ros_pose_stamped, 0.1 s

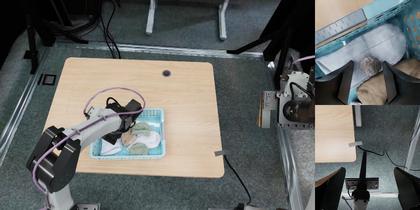R 276 -355 306, 47 -1 -88, -1 -100 1, 87. L 315 196 33, 22 54 -81, 93 -37 0, 53. Camera 18 -3 871, 47 1 -88, 4 -100 1
right_pose: {position: {x: 0.2761, y: -0.3550, z: 0.3056}, orientation: {x: 0.970, y: -0.003, z: 0.243, w: 0.006}}
right_gripper: {position: 0.0870}
left_pose: {position: {x: 0.3149, y: 0.1962, z: 0.0326}, orientation: {x: -0.788, y: -0.535, z: -0.253, w: 0.171}}
left_gripper: {position: 0.0533}

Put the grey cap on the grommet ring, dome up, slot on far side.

right_pose: {position: {x: 0.2761, y: -0.3550, z: 0.3057}, orientation: {x: 0.970, y: -0.003, z: 0.243, w: 0.006}}
left_pose: {position: {x: 0.3136, y: 0.1955, z: 0.0244}, orientation: {x: -0.788, y: -0.537, z: -0.249, w: 0.169}}
